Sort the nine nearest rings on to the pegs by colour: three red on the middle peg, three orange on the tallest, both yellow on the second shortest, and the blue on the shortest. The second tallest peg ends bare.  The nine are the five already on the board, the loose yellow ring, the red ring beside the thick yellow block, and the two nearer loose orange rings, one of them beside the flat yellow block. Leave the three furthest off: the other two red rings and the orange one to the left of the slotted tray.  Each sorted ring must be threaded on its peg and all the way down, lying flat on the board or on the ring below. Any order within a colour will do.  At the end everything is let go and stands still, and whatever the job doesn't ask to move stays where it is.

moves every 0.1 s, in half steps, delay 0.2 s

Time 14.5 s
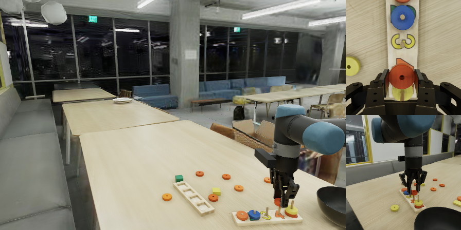C513 R588609413500600499493501600034

R453502496
R439518493
R444526493
R452530495
R464526496
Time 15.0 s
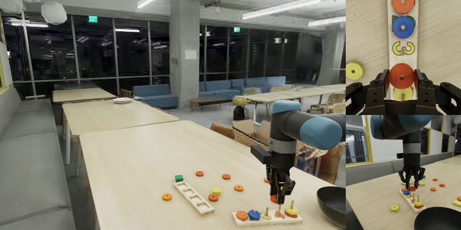C513 R585606412500600500493500600034

R474520499
R485514499
R491510500
R496506500
R497504501
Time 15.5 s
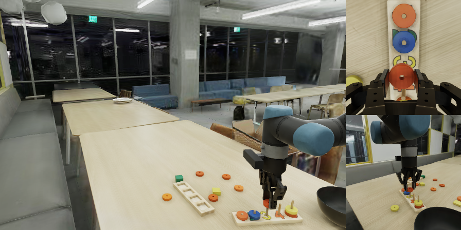C513 R578610411500600500493500600034

R497504501
hold
hold
hold
hold
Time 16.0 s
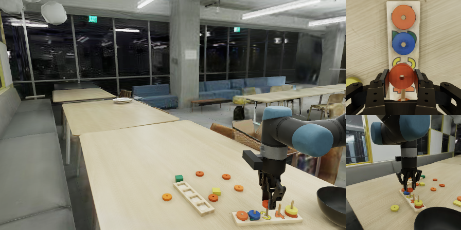C513 R578610411500600500493500600034

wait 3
R500502500
R500504500
R500506500
R500508500
R500510500
R501510498
R501510498
R502512496
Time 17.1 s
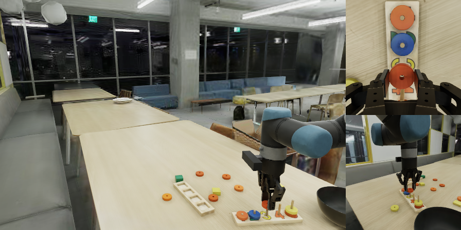C513 R578611412500600500493500600034

R502512496
R502510496
R502510496
R502508496
R502506496
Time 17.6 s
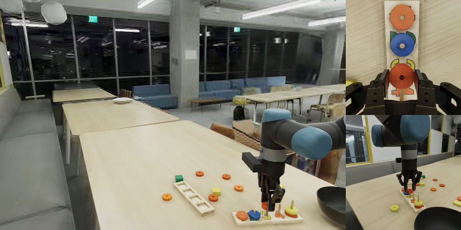C513 R578612412500600500493500600034

R501504498
R501504498
hold
hold
hold
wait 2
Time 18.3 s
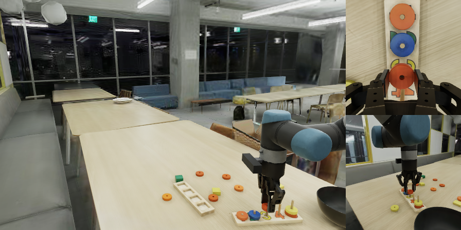C513 R578613412500600500493500600034

hold
R500506500
R500512500
R499524502
R499532502
R498530504
R499528502
R499520502
R499516502
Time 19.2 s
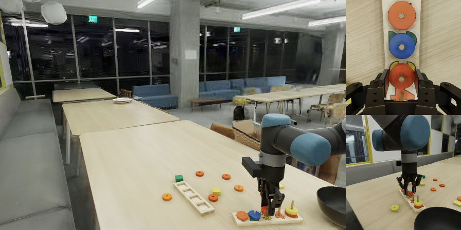C513 R578617412500600500493500600034

R499510502
R499506502
hold
hold
R500500500500500500519
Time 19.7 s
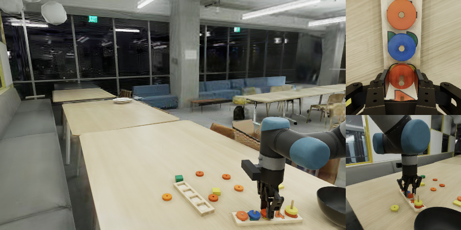C513 R578619412500600500493500600034

R500500500500500500519
R500500500500500500519
R500500500500500500519
R500490500500500500512
R500482500
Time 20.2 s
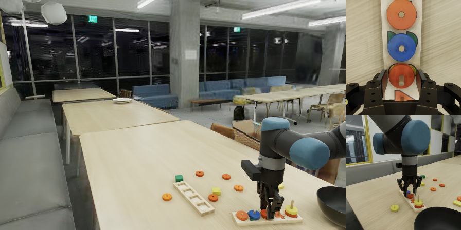C513 R578619412500600500493500600046

R515458501
R528434502
R568434506
R606440510
R613456509
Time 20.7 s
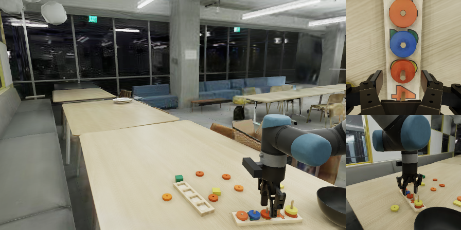C513 R579617412500600499493501600052

R609470508
R586482505
R563488503
R541492502
R529494500
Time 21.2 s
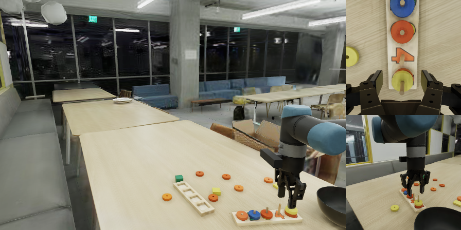C513 R594610413500600500493500600052

R518496500
R511496501
R506498501
R503498499
hold
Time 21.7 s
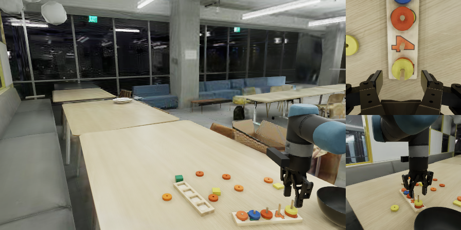C513 R598609413500600500493500600052

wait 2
R502506501
R503516504
R503530504
R501542503
R501542503
R500538500
R500530500
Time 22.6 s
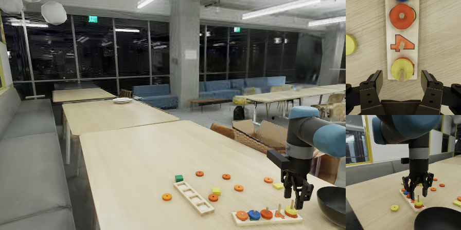C513 R599612414500600500493500600052

R500524500
R500518500
R500514500
R500510500
R500508500
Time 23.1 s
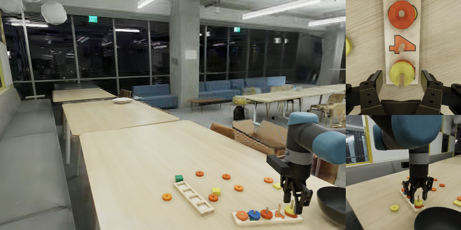C513 R599616414500600500493500600052

R500506500
R500504500
hold
hold
hold
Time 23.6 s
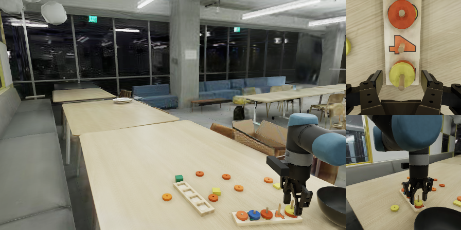C513 R599617414500600500493500600052

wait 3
R500500500500500500460
R499500502500500500460
R499500502500500500460
R499500502500500500460
R499498502500500500464
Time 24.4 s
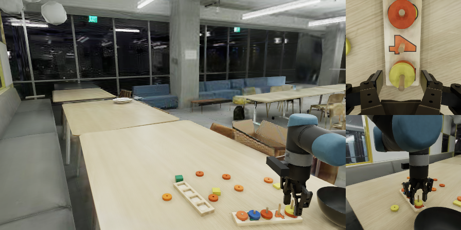C513 R599617413500600500493500600044

R500500500500500500467
R500490500500500500467
R500482500500500500467
R500454500
R499430502
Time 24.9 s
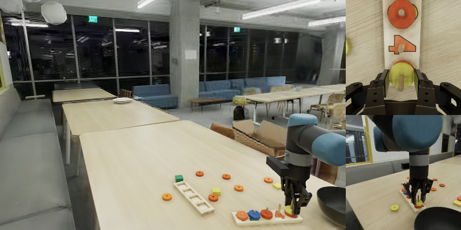C513 R599617414500600499493501600034

R499420502
R499416502
R500430500
R500444500
R486462498
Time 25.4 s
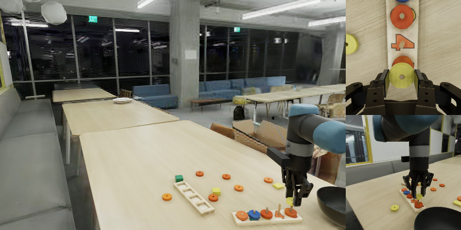C513 R599609414500600499493501600034

R472476498
R453498496
R441514494
R444524493
R452526495
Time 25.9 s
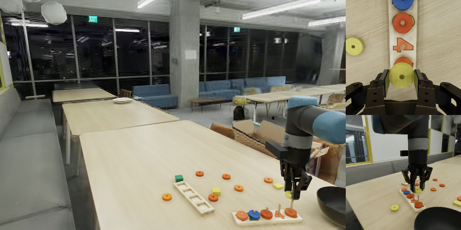C513 R596603413500600499493501600034

R464522496
R475518497
R486512498
R492508498
R495504497
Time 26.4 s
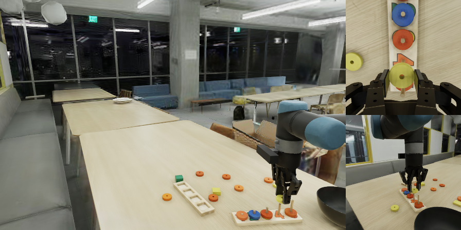C513 R589607413500600500493500600034

R497504496
R499502497
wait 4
R498502499
R498504499
R498506499
R497506501
R499508502
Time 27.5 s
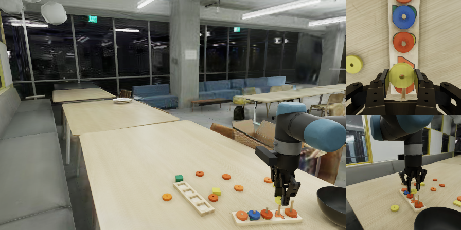C513 R588607412500600500493500600034

R499508502
R500508500
R500508500
R500508500
R500510500
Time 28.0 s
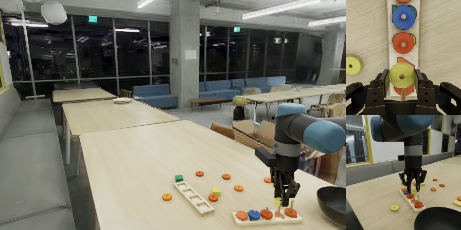C513 R588609412500600500493500600034

R500508500
R500508500
R500506500
hold
hold
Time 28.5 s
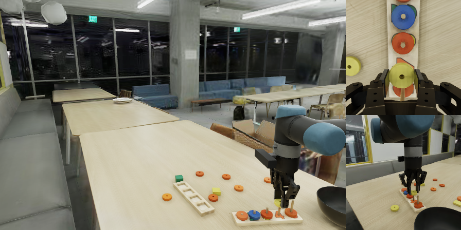C513 R588610412500600500493500600034

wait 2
R500508500
R499514502
R499532502
R500546504
R500548504
R499544502
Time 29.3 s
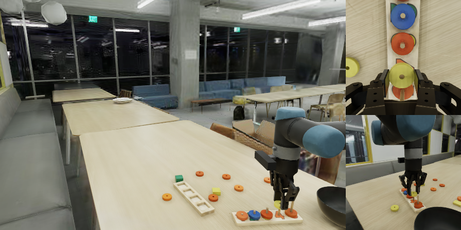C513 R588612412500600500493500600034

R499536502
R499528502
R500518500
R500510500
R500506500
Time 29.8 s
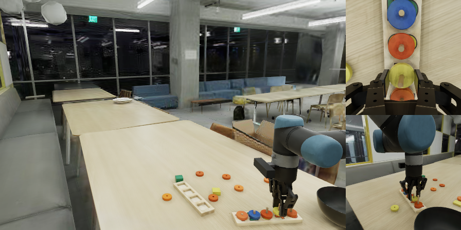C513 R588618413500600500493500600034

hold
R500500500500500500519
R500500500500500500519
R500500500500500500519
R500500500500500500519
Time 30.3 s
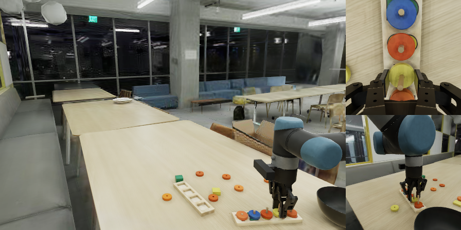C513 R588619413500600500493500600034

R500490500500500500513
R500482500
R515466501
R528452502
R547452504
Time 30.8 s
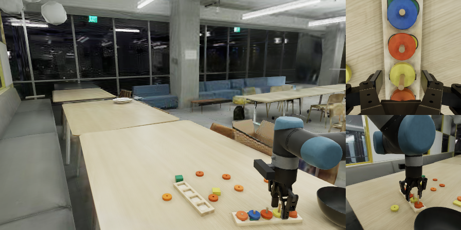C513 R588619413500600499493501600053

R559456506
R556466507
R548478505
R537486502
R526492501502502501500
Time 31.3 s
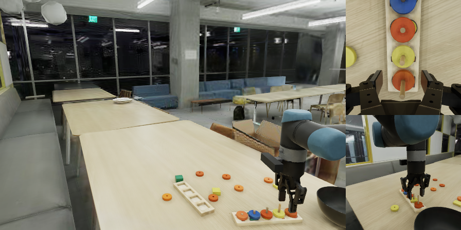C513 R594613413500600499493501600053

R517494501
R511496501
R506496501
R504496502
R502496501
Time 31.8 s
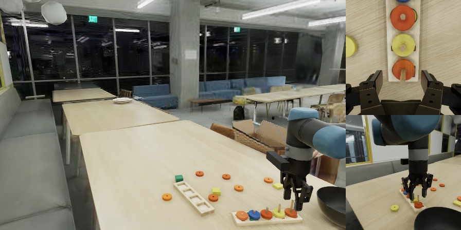C513 R598612413500600500493500600053

hold
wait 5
R499510502
R500520504
R500534504
R498544504
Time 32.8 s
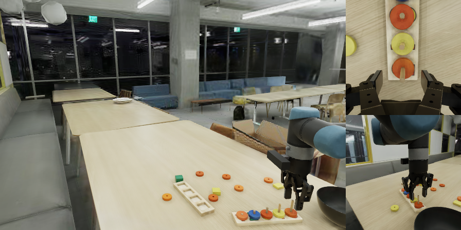C513 R598611413500600500494500600053

R499544502
R500540500
R500532500
R500524500
R500518500
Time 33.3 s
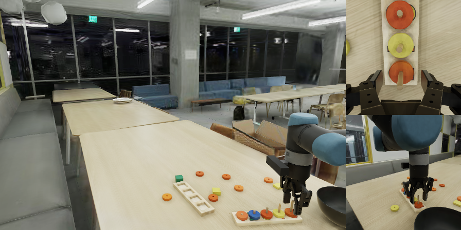C513 R598617414500600501494499600053

R501514498
R501510498
R499508497
R499506497
R500506500
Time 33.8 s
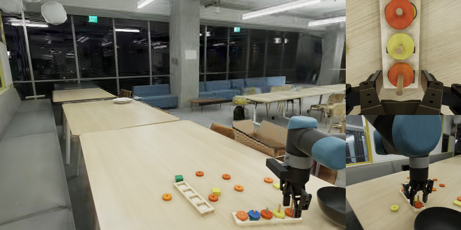C513 R598619414500600501494499600053

R500504500
hold
hold
hold
hold
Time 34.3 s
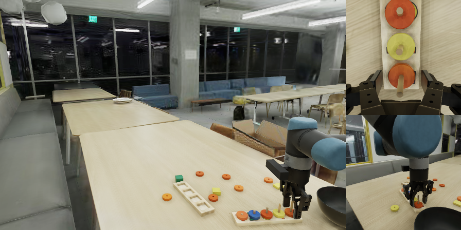C513 R598620414500600500494500600053

hold
R500498500500498500460
R500498500500498500460
R500498500500498500460
R500498500500498500460
R499498502500500500463
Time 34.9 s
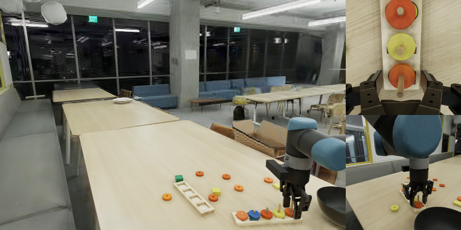C513 R598620414500600500493500600044

R499498502500500500467
R499490502500500500467
R500482500500500500467
R500454500
R500432500
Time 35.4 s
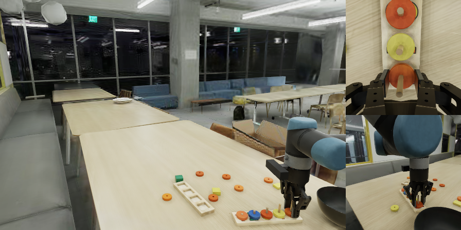C513 R598620414500600500493500600034

R500404500
R500386500
R500398500
R500416500
R486442498
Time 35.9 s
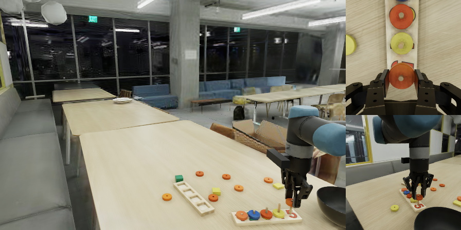C513 R598611414500600500493500600034

R473462496
R431490492
R394512490
R388540489
R392562489
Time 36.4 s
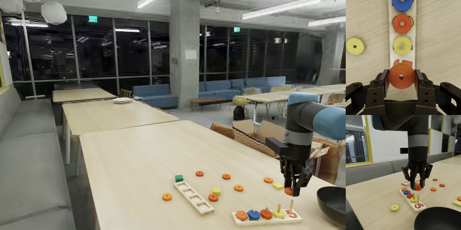C513 R596600414500600500493500600034

R416562491
R439556493
R461544495
R474534494
R485524495
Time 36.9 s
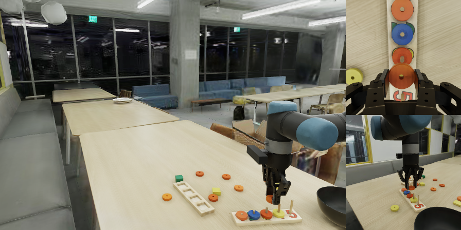C513 R581607412500600500493500600034

R491516496
R495512496
R497508496
R499506497
R499504497
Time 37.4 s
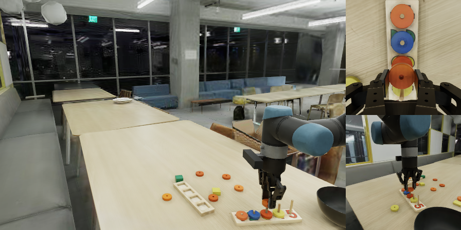C513 R578610412500600500493500600034

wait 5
R499500502
R499502502
R499504502
R499506502
R499508502
R499508502
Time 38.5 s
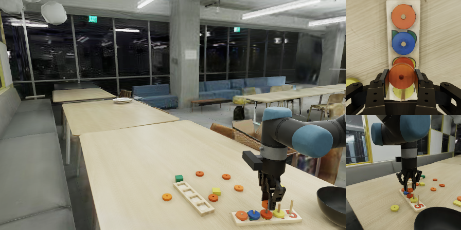C513 R578611412500600500493500600034

R499510502
R500510500
R500510500
R500510500
R500508500
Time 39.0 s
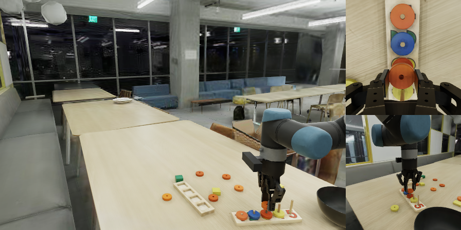C513 R578612412500600500493500600034

R500508500
R500506500
R500504500
hold
hold
